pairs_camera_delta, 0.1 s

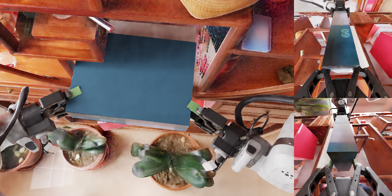R 116 28 799, -82 -56 16, -1 -27 -96, 70. L -183 -9 810, 89 -44 13, 0 28 96, 71. Camera 1291, 0 -27 -96

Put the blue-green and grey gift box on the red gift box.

R: position x=+1 y=+4 z=-4 rotation rx=+0.0 ry=-0.6 rz=-0.2 grip=-40 | L: position x=+4 y=+10 z=-5 rotation rx=+0.5 ry=+1.0 rz=+1.7 grip=-39
